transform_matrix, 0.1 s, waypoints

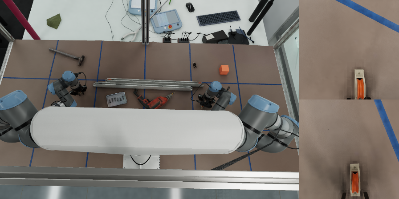R 416 -492 17, 0 0 -100, 36 93 0, 28. L 471 509 16, 0 0 -100, 45 -89 0, 28. Camera -187 -30 1598, 36 -1 -93, 1 -100 2
right matrix: -0.931 0.365 0.002 0.416 0.365 0.931 -0.001 -0.492 -0.003 -0.001 -1.000 0.017; gripper: 0.028
left matrix: 0.891 0.453 -0.002 0.471 0.453 -0.891 0.001 0.509 -0.002 -0.002 -1.000 0.016; gripper: 0.028

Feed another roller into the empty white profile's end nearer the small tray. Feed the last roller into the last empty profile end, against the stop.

right matrix: -0.930 0.368 0.002 0.417 0.368 0.930 -0.004 -0.492 -0.003 -0.003 -1.000 0.017; gripper: 0.000
left matrix: 0.892 0.452 -0.002 0.471 0.452 -0.892 0.001 0.508 -0.002 -0.002 -1.000 0.016; gripper: 0.000
